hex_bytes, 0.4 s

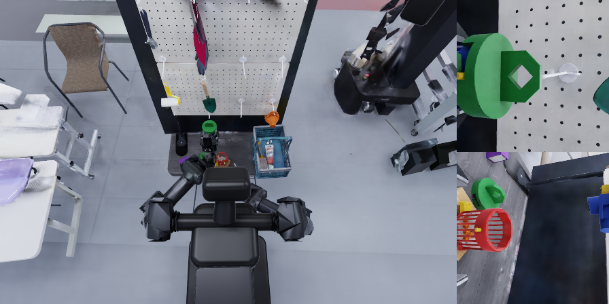R -17 1364 606, -37 34 86, 92 1 39, 90. L -108 1183 740, -1 19 98, 100 1 1, 62. Camera 1480, 0 89 46, 100 0 0

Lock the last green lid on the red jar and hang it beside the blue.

8008008008008008002768B480A9078058007F8CDF
